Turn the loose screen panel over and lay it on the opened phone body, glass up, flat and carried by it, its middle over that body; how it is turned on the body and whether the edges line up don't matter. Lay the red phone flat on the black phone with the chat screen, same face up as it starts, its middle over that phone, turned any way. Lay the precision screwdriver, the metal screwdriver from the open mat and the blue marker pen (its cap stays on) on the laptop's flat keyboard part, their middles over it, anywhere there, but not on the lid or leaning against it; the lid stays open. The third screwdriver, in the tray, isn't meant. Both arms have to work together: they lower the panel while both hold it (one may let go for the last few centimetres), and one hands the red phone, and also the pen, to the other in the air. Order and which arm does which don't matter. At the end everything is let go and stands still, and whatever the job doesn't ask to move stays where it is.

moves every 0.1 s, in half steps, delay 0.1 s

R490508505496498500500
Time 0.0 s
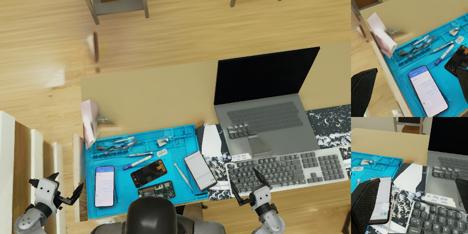C572 R557736278460525588591502541083e547741209 L422717272530560574593499464083e414714209

R480514507494498498500
R455532516486494499500
R435548521480492497500
R413562524472488497500
R401570525470486496500
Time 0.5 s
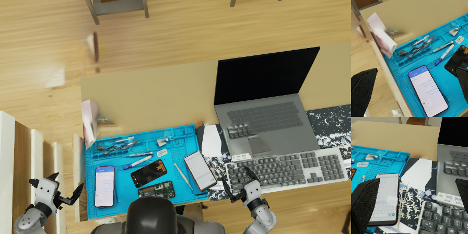C572 R548742280457532584590506544083e546742209 L422717272530561574593499464083e414714209

R393572519468484496461
R391574514468484496461
R388572506468484496475
R388572502470486496493e502514534
R394566493472486495500e498516536
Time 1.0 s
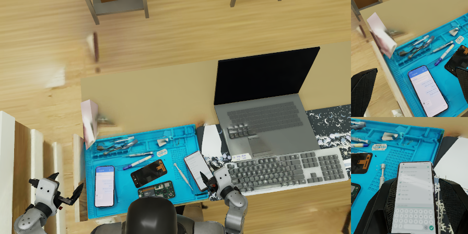C572 R526757285450552570585514550045e545744214 L422717272530561574593499464083e414714209

R401560489474486497500
R421542488480488499500
R445532491486492499500
R472518493492496498500
R486506497
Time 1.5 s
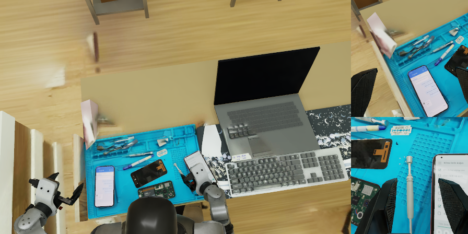C572 R510767283447563557582521554044e543747220 L422717272530561574593499464083e414714209

R494500498
R494498500
R494496500
R494496500
R496496502
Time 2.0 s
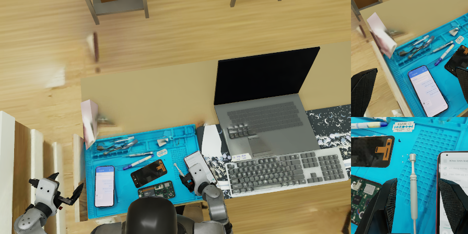C572 R510768283447564556582521554044e543748220 L422717272530561574593499464083e414714209

R498498502
hold
hold
hold
R496506500500498500476
R494514500500498500476
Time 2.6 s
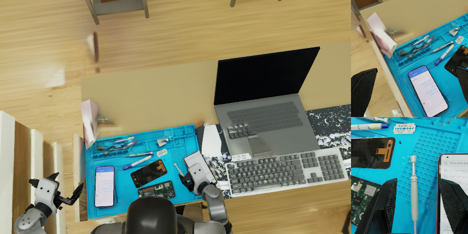C572 R509767283446563556581521554039e543748220 L422717272530561574593499464083e414714209

R488530501500498500487
R486540501
R486544501500498500500
R488542499
R492532498
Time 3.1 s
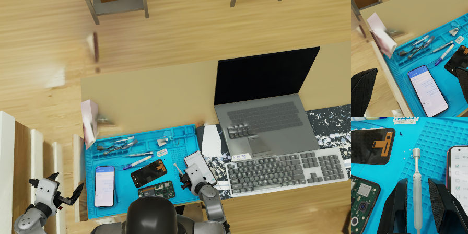C572 R507774283446563555581521555021e542747218 L422717272530561574593499464083e414714209

R494522498
R500516496
R504516494
R504514492494500498479
R504516492492502498479
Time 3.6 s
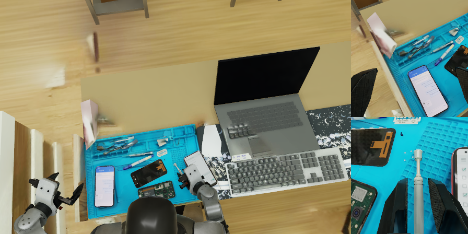C572 R505776284445561557580520557015e541747217 L422717272530561574593499464083e414714209

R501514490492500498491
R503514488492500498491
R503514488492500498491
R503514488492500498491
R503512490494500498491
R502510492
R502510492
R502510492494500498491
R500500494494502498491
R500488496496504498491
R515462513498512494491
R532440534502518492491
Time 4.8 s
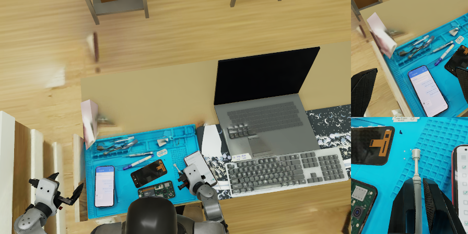C572 R506776284447564556581520555010e541747219 L422717272530561574593499464083e414714209

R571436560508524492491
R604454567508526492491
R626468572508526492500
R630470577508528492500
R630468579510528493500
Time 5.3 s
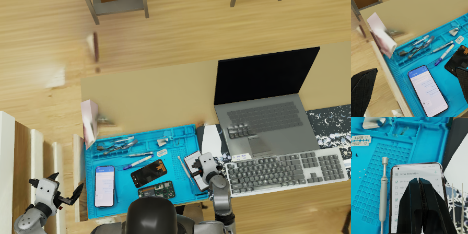C572 R524767296462566565591512541000e545748229 L422717272530561574593499464083e414714209

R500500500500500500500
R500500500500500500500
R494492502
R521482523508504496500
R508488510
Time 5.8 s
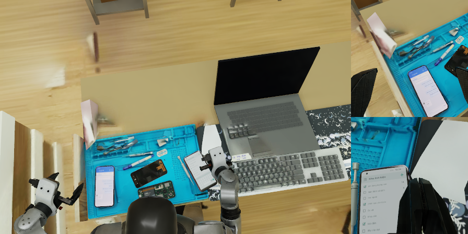C572 R531767300467568566593511535000e548747233 L422717272530561574593499464083e414714209

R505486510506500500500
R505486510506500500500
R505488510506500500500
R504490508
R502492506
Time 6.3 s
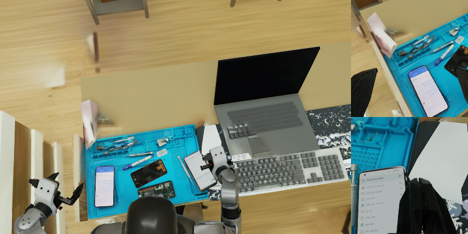C572 R532767300468567567593510535000e548747233 L422717272530561574593498464083e414714209

R500496504
hold
hold
hold
hold
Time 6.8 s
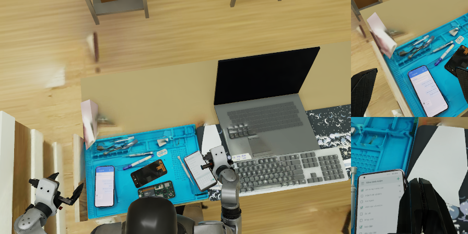C572 R532766301468566568593509535000e548747232 L422717272530561574593498464083e414714209

R497500490502498500540
R493502480504498498540
R484502455508494498540
R475500439512490495540
R468498430516486493539
R467494434520486493524
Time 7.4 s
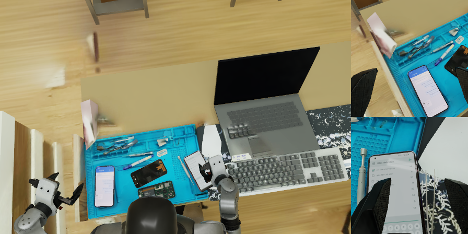C572 R530768292466566568592507538066e547746222 L422717272530561574593498464083e414714209

R473492451518488495508
R480490469514492497500
R487490489508494498500
R492496494
R496500496
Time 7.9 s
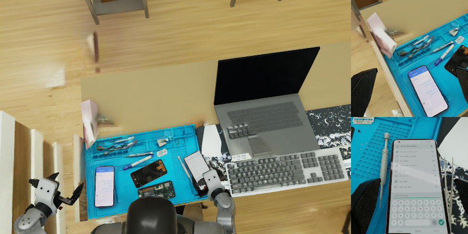C572 R526767283464561571589501545081e544742208 L422717272530561574593498464083e414714209

R498502496
R498502496
R498502496
R500502496
hold
hold
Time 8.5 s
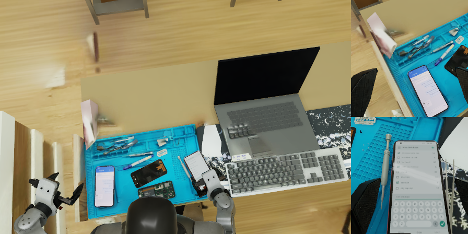C572 R526767283464561571589500545081e544742208 L422717272530561574593498464083e414714209

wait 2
R500506500
R500512500
R502526502500498500500
R502536502
R500538502
R500534500
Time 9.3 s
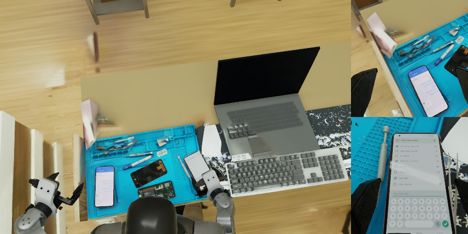C572 R526772283463561570589500546081e544741207 L422717272530561574593498464083e414714209

R500526500
R500518500
R500510502
R500504502
hold
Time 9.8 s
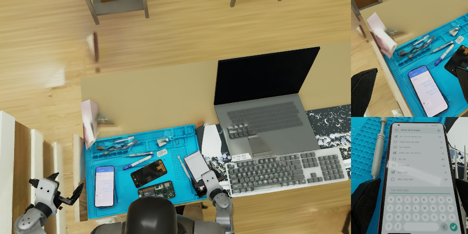C572 R526776283463561571589500546081e543741207 L422717272530561574593498464083e414714209

hold
hold
hold
hold
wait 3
R500502498500500500481 L510506509502508498500
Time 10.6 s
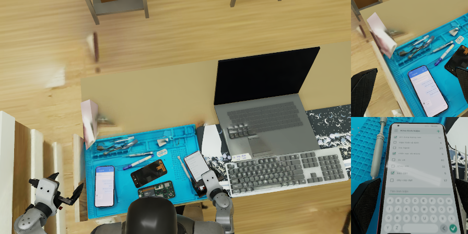C572 R526776283463560571589500546081e543742207 L422717272530561574593498464083e414714210

R500502498500500500481 L521510517506514496500
R500492502500494500486 L546524538512534491500
R496480504500486500486 L565536553513548489500e497526520
R479456511500466500486 L585550564513560489500e494522532
R459432518500450502490 L595554565513566489500
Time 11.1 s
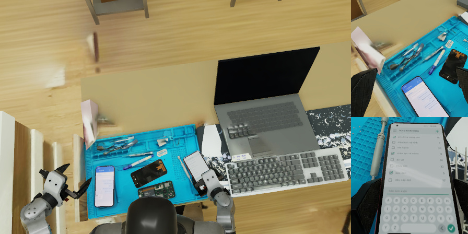C572 R526775283460562568586500551076e545742210 L430721280547553570584497446083e413718214

R419426528504436504490 L601558559512570493500
R393442525502430504490 L599566551508570500500
R377458520500428504490 L600570539502572506500
R377466516498426504490 L600572531501570510500
R382472512496430502490 L597580517493568516500
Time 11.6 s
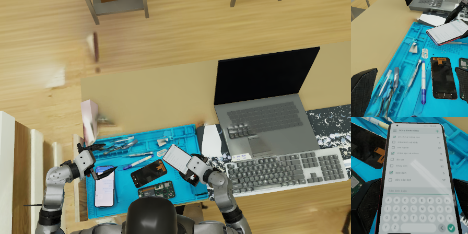C572 R508762290433560543553498585076e554742232 L451732293578546541546502411083e412720230

R388472512496432500490 L594582507491568522500
R414480506496448500490 L588586498487564529500
R440486505496462502490 L582580494490560533500
R468490502500478504490 L556560493493544526500
R484486503504488504490 L536542496495530520500
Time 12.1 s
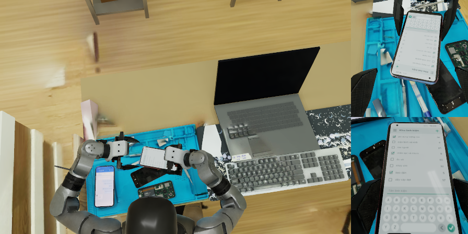C572 R489759293422562512517502599076e550739255 L472747296580560500499501400083e417724252

R492482502504494504490 L514518497499514510500
R492480506506496504490 L508500502502508504500
R492480506506496504490 L504490502504504502500
R492480506506498506490 L504488504506504500500
R494482506506498504490 L506486504506502500500
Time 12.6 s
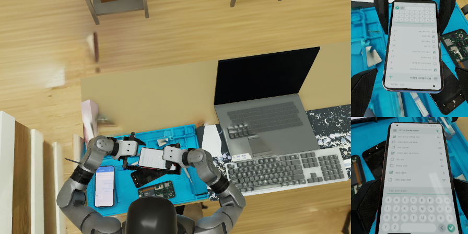C572 R488759293422562509514502599076e550739256 L474753295575565490490497401083e421725257

R496486504 L506484504506502498500
R498492502 L504486504
L502490506
L500494504
hold
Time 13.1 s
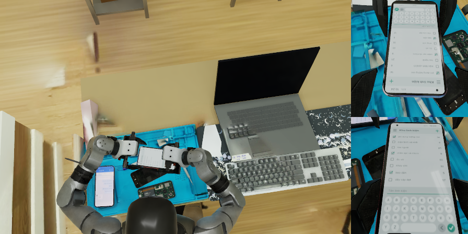C572 R488757293421561510513500599076e549739257 L475751295575565491489499401083e421725258

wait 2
L504506500
L508512498
L518522497
L526532495
L528536495
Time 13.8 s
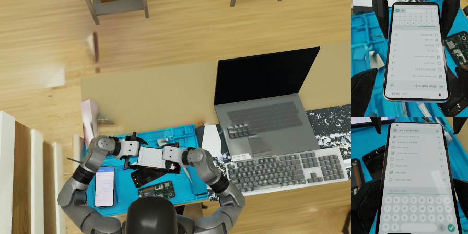C572 R488757293421561510513500599076e549739257 L477753295576564491489500401083e422726258

L524534495
L518526495e504504504
L512520495e502498504
L506514496
L506506496
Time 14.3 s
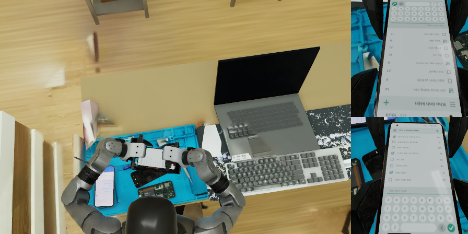C572 R488757293421561510513500599076e549739257 L480758295575566492489500401083e423728259

L504502498
L504500498
hold
hold
L502500500500502500480
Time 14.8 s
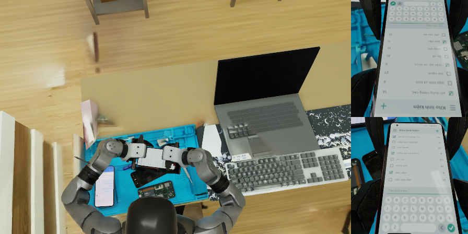C572 R488757293421561510513500599076e549739257 L481759294575565491489500401083e424728259

L502500502500502500480
L500500502500502500486
L500500500500502500486
L500500500500500500486
hold
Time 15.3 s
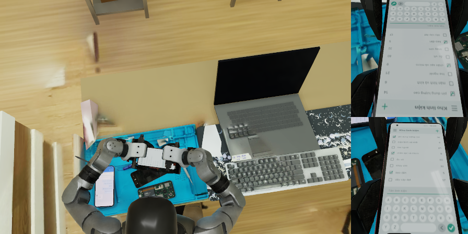C572 R488757293421561510513500599076e549739257 L481759295575565491489500401077e424728259

R500500500500500502514
R500500500500500502506
R500498500500500500505
hold
R500496500
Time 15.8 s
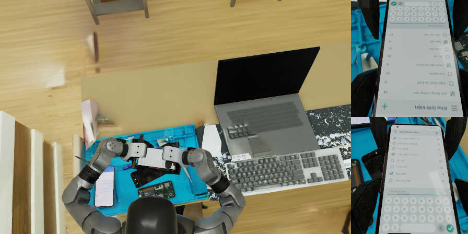C572 R488757293421560510513500599081e550739257 L481759295575565491489499401077e424728259

R500490500
R502474500 L496500498502494498490
R502462500 L490502497502484496490
R522464499496516500500 L478502493506464492490
R540470498494530500500 L471500489505448488490
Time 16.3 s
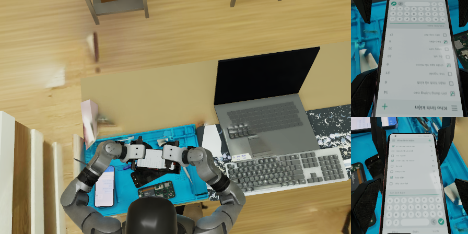C572 R488752293421560511513500599081e550738258 L479760294576565496495499400077e422729255

R558484497494544500500 L465498486507438486490
R564490499494550500500 L467492488511436483490
R564506497494554500460 L461490488513432485490
R558514497494556500460 L457490490513432487490
R550534497494556498468 L453490486511430489490
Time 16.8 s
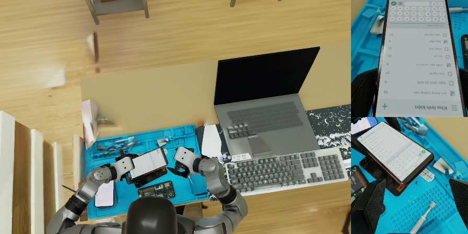C572 R499751291427560532544506589058e551741250 L470764288573559534543499410077e415729233

R546544500496558498487 L449488489512432491490
R540558498496558496500 L445490483510432493490
R534562496496558496500 L443492479508432494490
R528558497496550496500 L436498469502430498490
R522552497498542496500 L432500465500432500490
